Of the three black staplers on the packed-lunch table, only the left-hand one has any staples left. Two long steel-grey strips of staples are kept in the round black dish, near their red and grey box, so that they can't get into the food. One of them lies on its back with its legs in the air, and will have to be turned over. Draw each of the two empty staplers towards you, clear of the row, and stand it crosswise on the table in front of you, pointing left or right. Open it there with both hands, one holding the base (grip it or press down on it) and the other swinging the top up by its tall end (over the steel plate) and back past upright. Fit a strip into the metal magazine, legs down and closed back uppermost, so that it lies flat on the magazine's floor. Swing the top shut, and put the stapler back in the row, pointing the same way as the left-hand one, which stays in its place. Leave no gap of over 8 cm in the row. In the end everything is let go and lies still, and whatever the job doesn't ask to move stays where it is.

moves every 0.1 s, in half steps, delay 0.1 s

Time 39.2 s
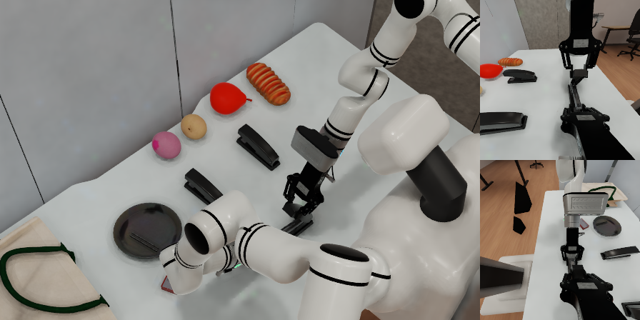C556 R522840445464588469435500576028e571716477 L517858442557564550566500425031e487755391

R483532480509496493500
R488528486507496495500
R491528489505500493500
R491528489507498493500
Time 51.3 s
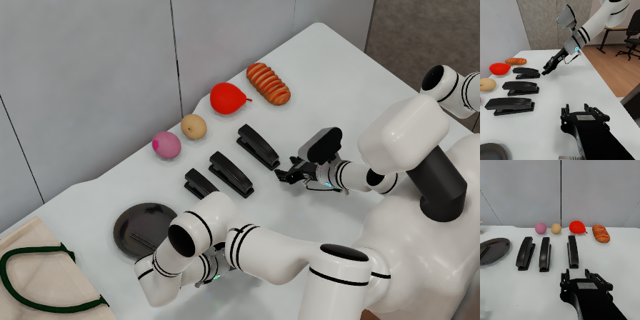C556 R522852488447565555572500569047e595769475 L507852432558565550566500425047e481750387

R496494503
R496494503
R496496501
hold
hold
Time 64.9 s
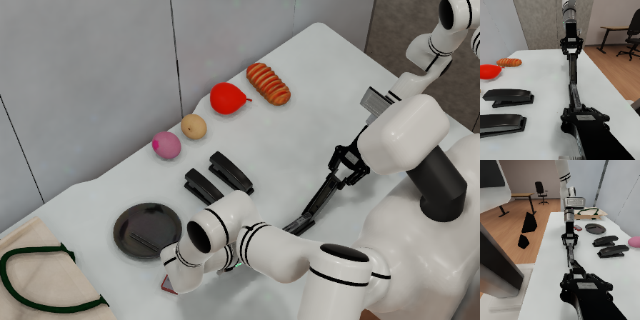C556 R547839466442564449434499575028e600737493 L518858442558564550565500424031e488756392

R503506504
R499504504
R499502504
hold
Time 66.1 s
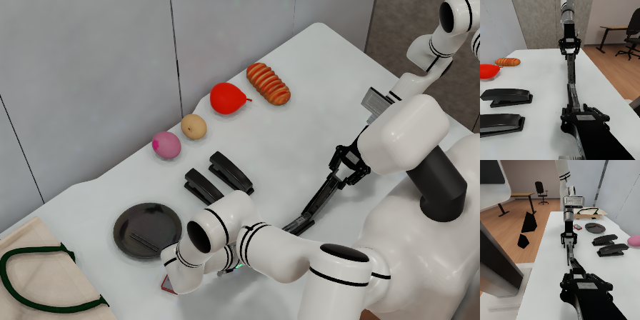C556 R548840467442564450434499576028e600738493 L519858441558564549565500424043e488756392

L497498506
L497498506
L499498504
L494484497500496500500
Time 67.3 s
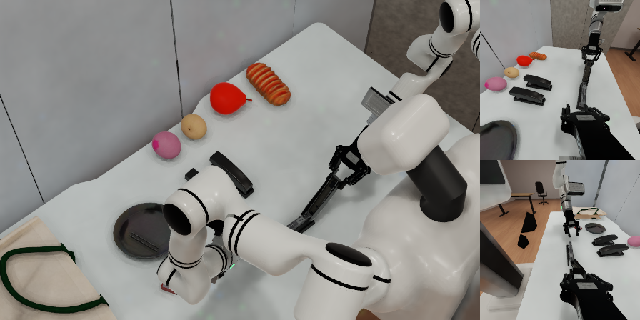C556 R548840467442564450434499575028e600738493 L503847439537568563588495454043e479738391

L442498498492462499500
L442498498494460499500
L441496500494460501500e498486502
L444498497492462499500e503484506
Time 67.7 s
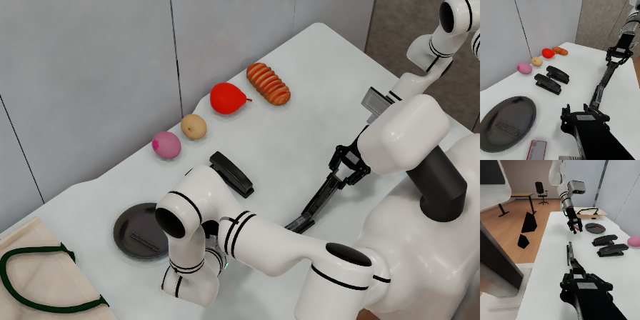C556 R548840467442564450434499575028e600738493 L491847438518571568598493482043e477735389

L445496501492464499500
L444498499492462499480
L443496501494462501480
L444496499494462501488
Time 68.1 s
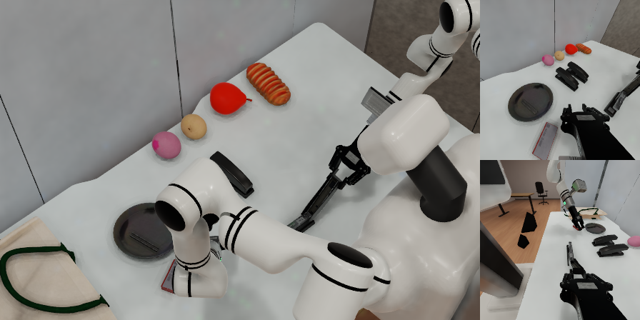C556 R548840467442564450434499575028e600738493 L479847438499575566599492509025e477732390

L446496499494462499500
L446496499492464499500
L448496499492464499500
L447496501494462501500
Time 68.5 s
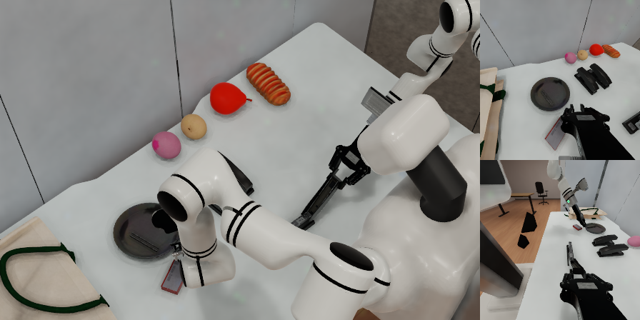C556 R548840467442564450434499575028e600738493 L467846438482579559593493537024e479728393

L447498501494462499500
L453498502492464499500
L449496501492464501500e532486532
L455506504494466499500
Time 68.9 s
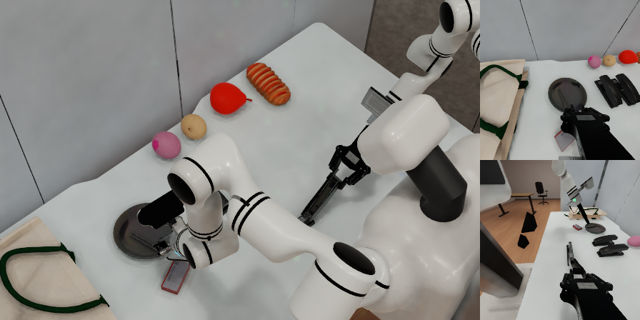C556 R548840467442564450434499575028e600738493 L455846437467581547578496562024e484726398

L463514505494468499500
L481514504494480499500e533510529
L493518507496486499500
L491522505496486499500
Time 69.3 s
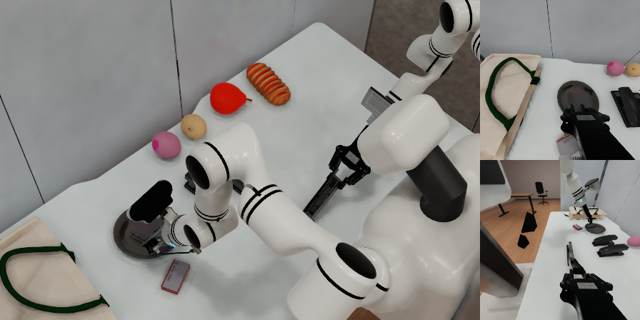C556 R548840467442564450434499575028e600738493 L448848438459583538565497576024e490727403

L496520503496488499500
L497516504496490499500
L497516504498492500500
L500512502498494500500
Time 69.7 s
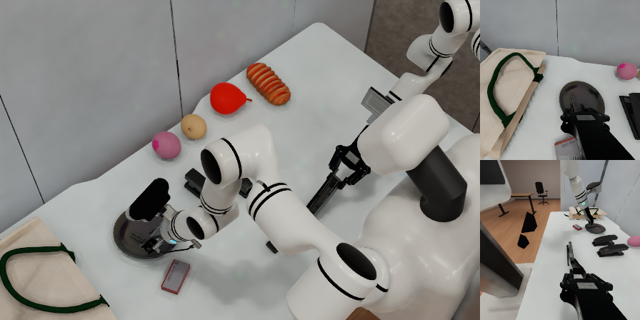C556 R548840467442564450434499575028e600738493 L447851440456583533558498581024e495730407

L498512500498494500500
L498512502498494500500
L498514502498494500500
L502510500
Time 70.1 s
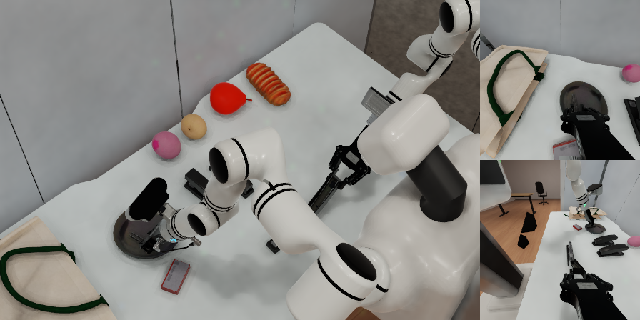C556 R548840467442564450434499575028e600738493 L445853440455584530554499584024e497732408

L504504499
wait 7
L500502500
L498504502
L498510502
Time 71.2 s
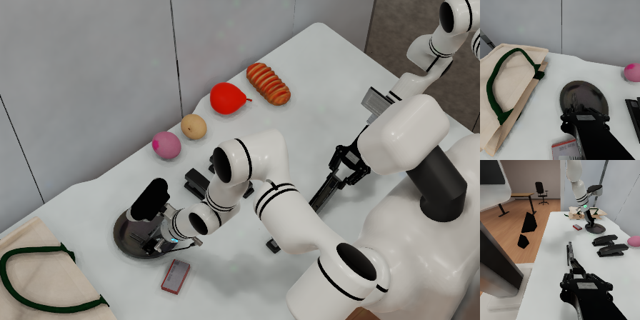C556 R548840467442564450434499575028e600738493 L446854440454584530554499584024e498734408

L498516500
L501518496
L501516496
L501512496
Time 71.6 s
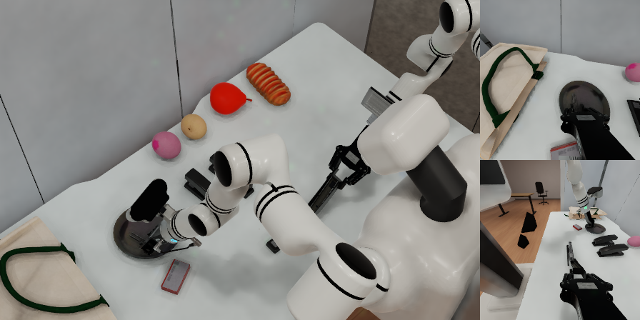C556 R548840467442564450434499575028e600738493 L445856441454584530554499584024e499736408

L500508498
L500506498
L501506496
L501506496
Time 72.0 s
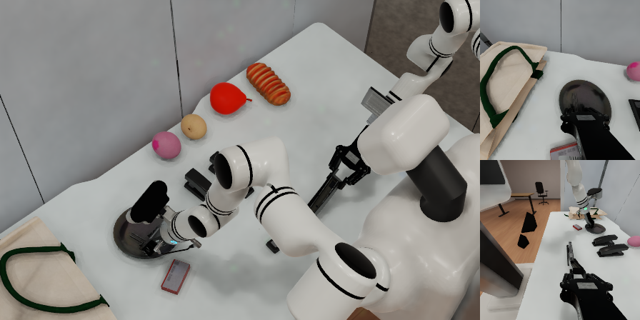C556 R548840467442564450434499575028e600738493 L445857440455584530554499584024e499737408

L500506498
L500504498
L500504498
L500506498
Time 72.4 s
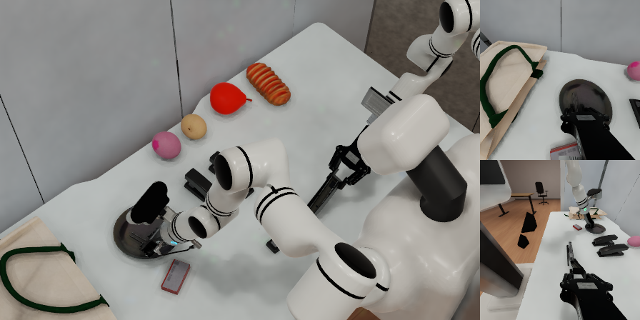C556 R548840467442564450434499575028e600738493 L445858441454584530554499584024e499738408

L503506496
L500500500
hold
hold
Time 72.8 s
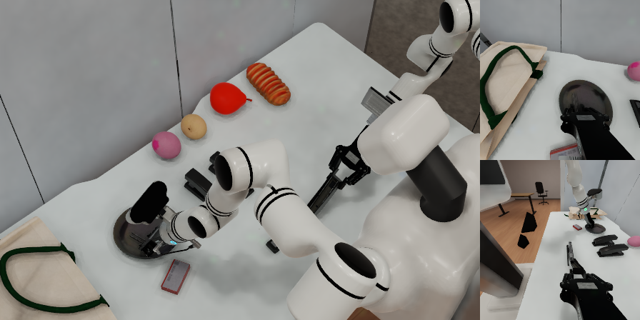C556 R548840467442564450434499575028e600738493 L445858441454584530554499584024e499738408

hold
L500502500500500500476
L500502500500500500477
L500500500502500500489
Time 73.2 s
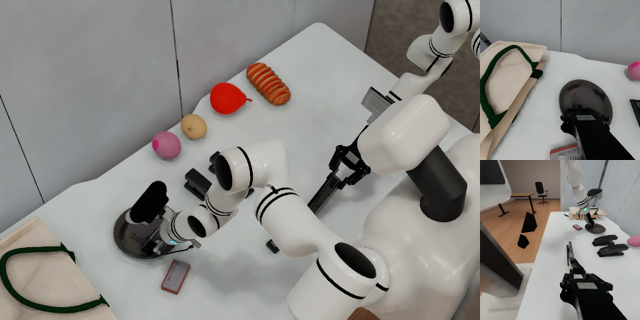C556 R548840467442564450434499575028e600738493 L445858441455584530554499584010e499738408

L500500498500500500492
L498500500500500500492
L500500500500500500492
hold
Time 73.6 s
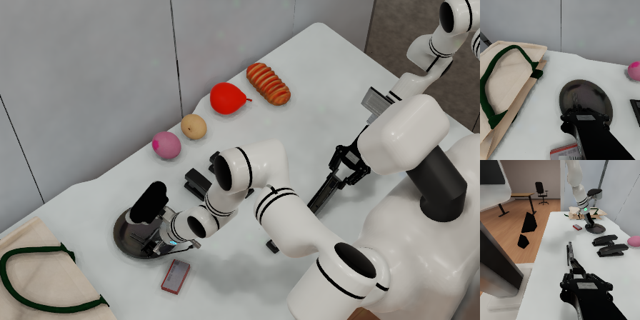C556 R548840467442564450434499575028e600738493 L445858441455584530554499584009e499738408

hold
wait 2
R500500500500500500516 L502490498
R500500500500500500516 L503482496
R502498500500500500511 L504460501
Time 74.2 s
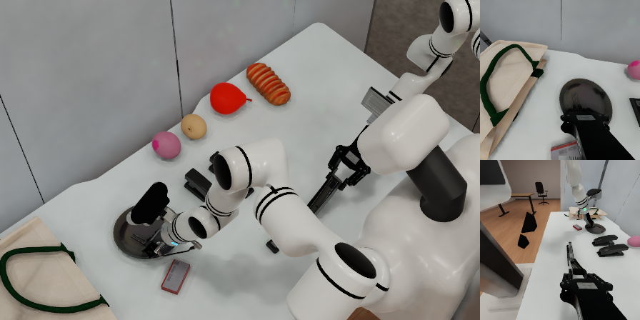C556 R548840467442564450434499575041e600737493 L446857439455584529554500584009e497735408

R504494503 L508444501502502498492
R513458510 L521440507508506489492
R522426519 L529442508511508481492
R512426518507498511500 L533444506513508476492
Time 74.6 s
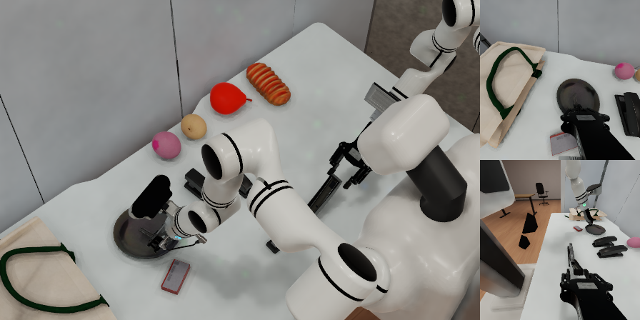C556 R550832468442563449434500575043e602733494 L453847440464587534558492581008e491724403

R501442508511498522500 L536450503514508474492
R495458495512498528500 L534452500512508473492
R491468493514496532500 L536454499512510471492
R491472489514496532500 L537454497512510471492
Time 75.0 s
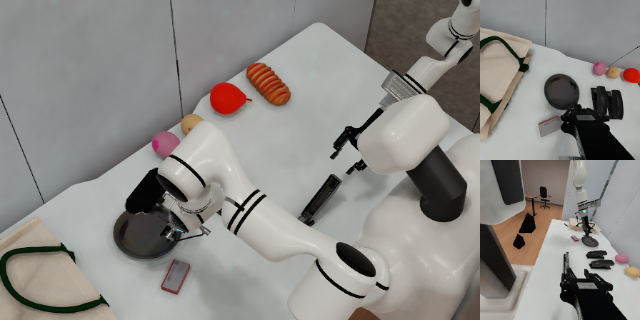C556 R549822467432555452433478571043e609726495 L465837443487588545561471573008e477715386

R492472487514498532500 L534458490510506473492
R492472485512498532500 L538460491510508471492
R492472487512496532500 L539460493510510471492
R490470485514496532500 L534466486508506471492
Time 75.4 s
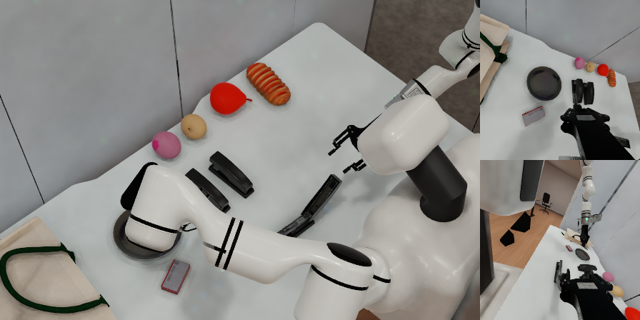C556 R546815464421541455439453564043e615730496 L475827444510584553559452565008e468715369

R490472483514496532500 L542466489508508471492
R490472481512494532480 L548458502509504465492
R488474482512494532480 L548454506510506467492
R488472480514494532487 L550456505510508469492
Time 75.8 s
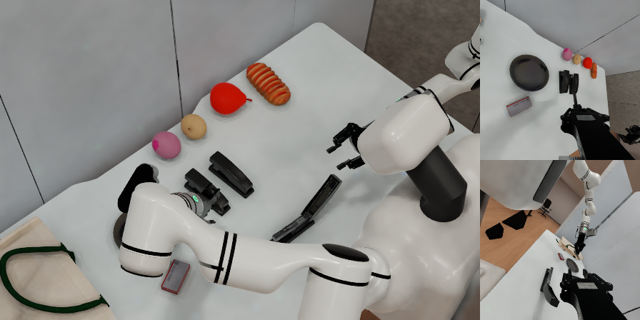C556 R543808461414526455451432555026e620735495 L486819444532576557552435556008e466716363

R491472479514494534500 L552458503510510469492
R490472481512494534500 L552458505512510469492
R489474478512494532500 L554458505512512469493
R487472478514494534500 L554458503510512469493
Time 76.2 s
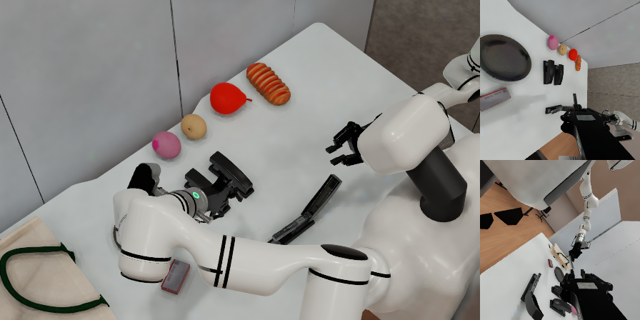C556 R541802458412509453468416544023e621743493 L496810445552561559540421546008e466719363

R489472478514492534500 L556458503510512469493
R489472478514492532500 L558458506512512469493e504524529
R487470478514492534500 L558458506512512469493e506526533
R485474478512494532500 L558456508510512469493
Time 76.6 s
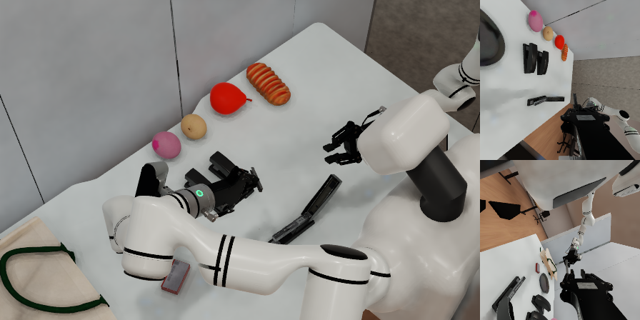C556 R538795454415492449489406532023e619750491 L507801445569543558525410536008e466725366

R485480480511494526500 L550462505510512473493
R490486485506496517500 L534476502507508481493
R482490485503498508500 L528480502506506485493e508512527
R474494486501498504500 L526480501504504486493e510506530
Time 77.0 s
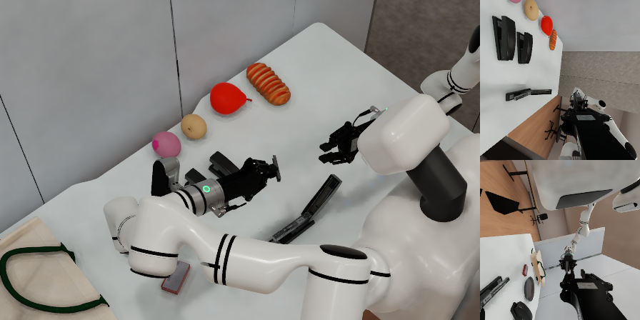C556 R535792451417484446501404527023e616754489 L515795446578528556513405530008e467730370

R473494488 L526480505504504488493
R477496491502500502500 L520484505505504491493
R483496492 L514490502503504492493
R489498494 L508494501e509500525
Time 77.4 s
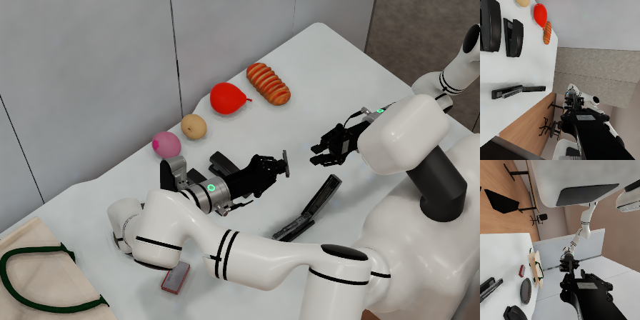C556 R531790450418483445503403525023e614755489 L519791446581522554507404527008e469732374

R489500494 L506494501503502496493e510496528
R487500494 L511488506
R485498494 L512490504503502494493
R485498494 L508494501
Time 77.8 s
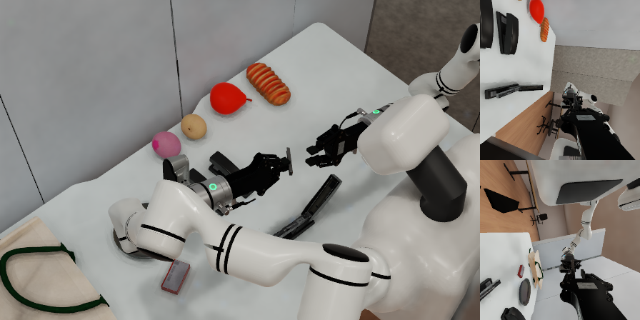C556 R529790449418483445503403525023e613755489 L520790447582519554505404526008e470732377

R490500497 L504498501
R496500497 Le505500511
Le505500511
L504498503
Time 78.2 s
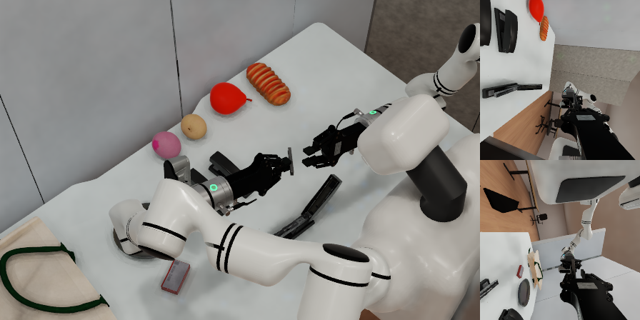C556 R528790449418483445503403526023e612754489 L521790446582518554504404526008e470732378

hold
hold
hold
hold
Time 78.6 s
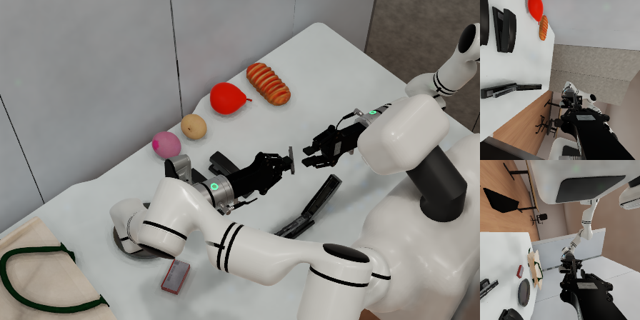C556 R527790449418483445503403526023e612754489 L521790447583518554504403526008e470732378

hold
hold
R496500499
R494500499
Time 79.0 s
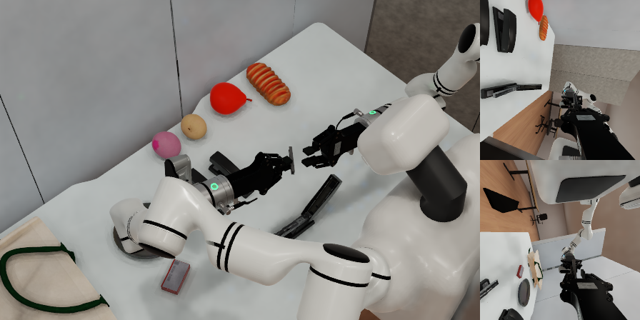C556 R527790448418483445503403526023e612755489 L521790447583518554504403526008e470732378

R486500498500500502500
R482502500
R486500498
R488500498
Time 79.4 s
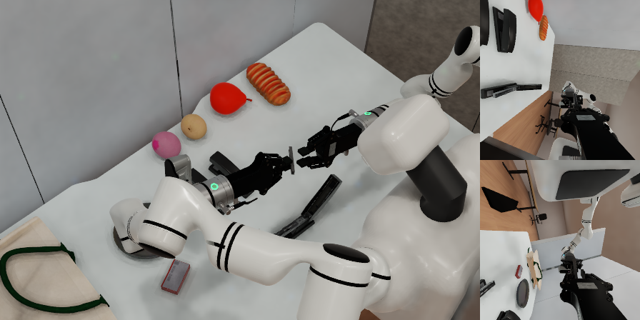C556 R524790448418482445504403526023e610756488 L521790447583518554504403526008e470732378

R488500500
R486500500
R490502501
R494502501
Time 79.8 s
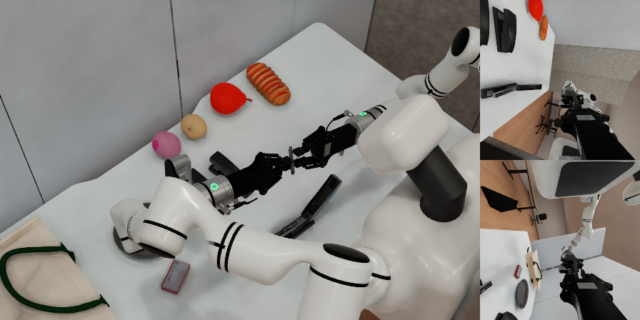C556 R522790448418482445504404526023e609756488 L521790447583518554504403526008e470732378

R494502501500500502500
R496500501
hold
R500500500500500500477
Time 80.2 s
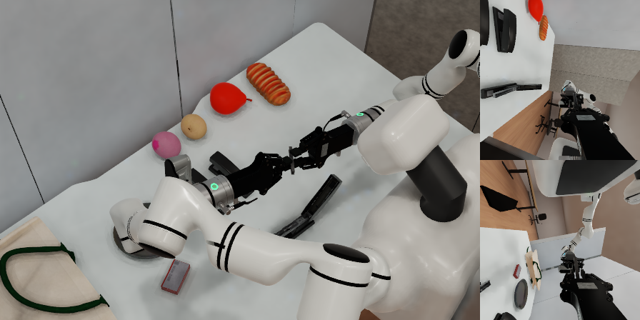C556 R521790448418481445504404526023e608757487 L521790447583518554504403526008e470732378

R500500500500500500477
R500500500500500500489
R500500500500500500492
R500500500500500500492
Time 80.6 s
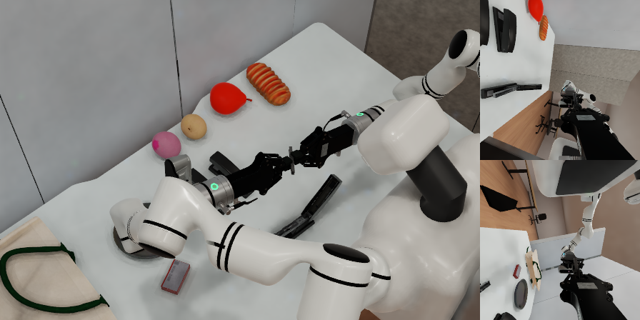C556 R521790448418481445505404526009e608757487 L521790447583518553504403526008e470732378

R500500500500500500492
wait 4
L500500500500502500514
L500500500500502500514
L500500500500500500510
hold
hold
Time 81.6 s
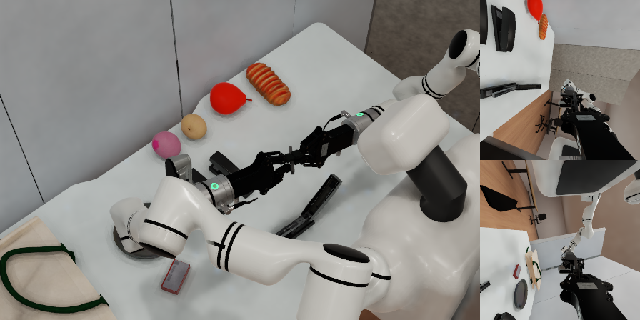C556 R521790448418481445505404526009e608757487 L521790447583517553504403526020e470732379

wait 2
R510500499 L489498494502502502500
R518500500 L477496489503502504500
R524506501499502496492 L456496480507504509500
R524512503497502490492 L439496474510506513500
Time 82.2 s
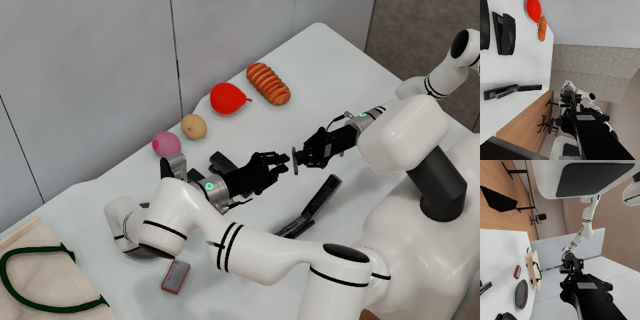C556 R524790448418482446504404527009e610756488 L516789445583519552508403522020e470733378

R518510504497502492492 L456498482509504509500
R505518505494506483492 L476514485511508511500
R500530502490508470492 L482528484516512518500
R499534504490510466492 L491540489519514523500
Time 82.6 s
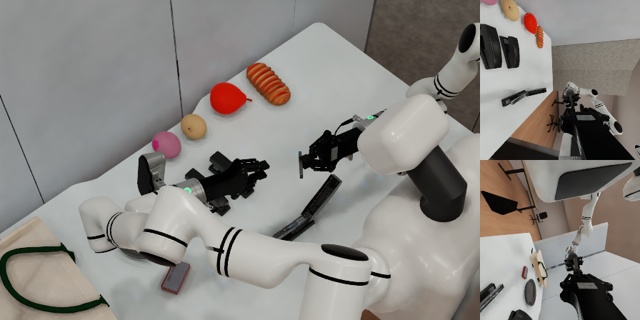C556 R526795447414491449491406532009e613752490 L508791441584524549521403511020e471737377

R497534506490510466492 L505548491521514523500
R499536504490510466492 L509552491521514523500
R499534506490510468492 L507554493519514525500
R499534504490510466492 L507552495519514525500
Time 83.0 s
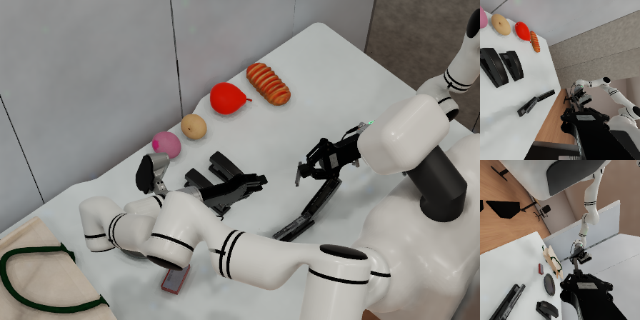C556 R525803447411508455472413541009e615746493 L508801440583532545539408492020e472742379

R497534504490510466492 L507552495521514525500
R497532504490510466492 L505552495521514525500
R499534504490510466492 L505552493519512523500
R500532502490508468492 L507552493519512523500
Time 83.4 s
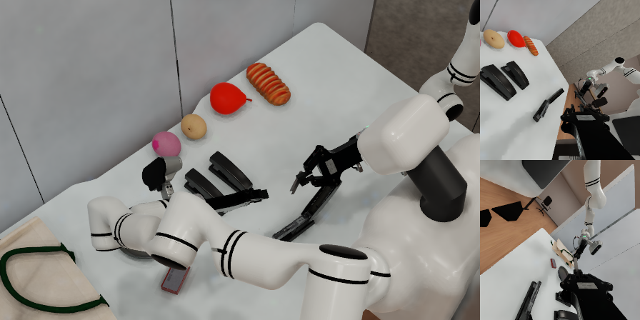C556 R525810447412527460455427551009e614739494 L508811439581540543554421473020e474744380

R498534502490508468492 L507552493519514525500
R498534502490510466492 L505550493519514525525
R498532502490510466492 L505548495521514525525
R498530502490508468492 L503550494521512525515
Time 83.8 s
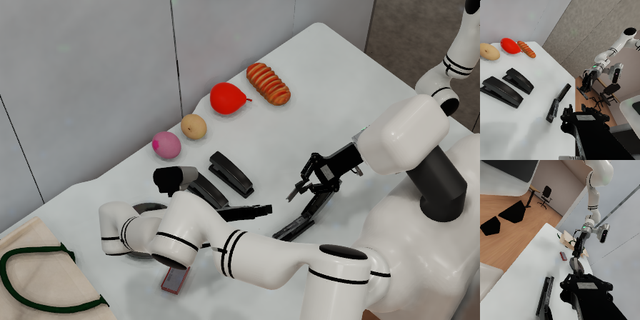C556 R525818447418545463442444560009e610733495 L509822438577548542564438455043e474744380

R498532502490508468492 L503548496521512525500
R498534500490508466492 L503548496521512525500e501496506
R498534498490508466492 L501548494519512525500e503498506
R497532496490506468492 L504548499519512525500
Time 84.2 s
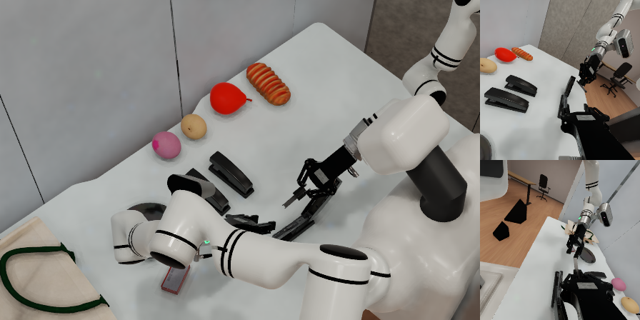C556 R525825447429561464436465568009e602728494 L509832437571556543569459440045e473743380

R499532496490506468492 L506548499521514525500
R496532497492506469492 L507548495521512523500
R495532495492506471492 L507550493521512523500
R493532495495502475492 L509550495517512522500
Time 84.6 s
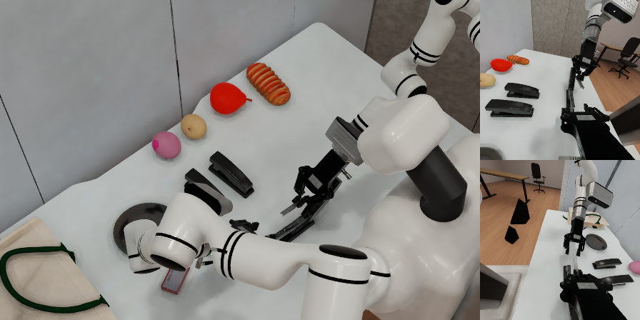C556 R525833447443573463436489576009e590723491 L510842436564562546567485428045e474745379

R495532493495500477492 L510548497515510520500
R493532491496500485492 L518540504512506514500
R491532491499496494492 L521534507507504507500
R499524492499498496492 L519522509
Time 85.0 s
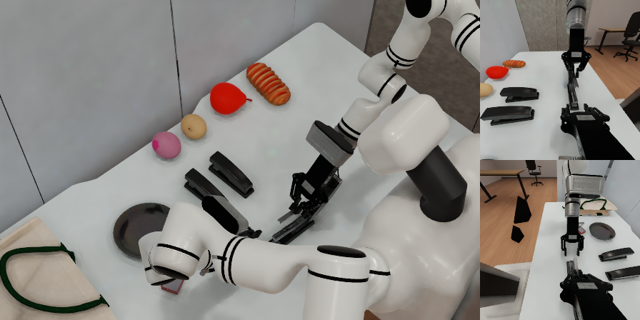C556 R524840447452579462437499578009e580723485 L512850437559564549564499423045e474749378

R499520496 L517516508
R498518498 L517514510
R502518498 L517512510
R502514498 L515510508
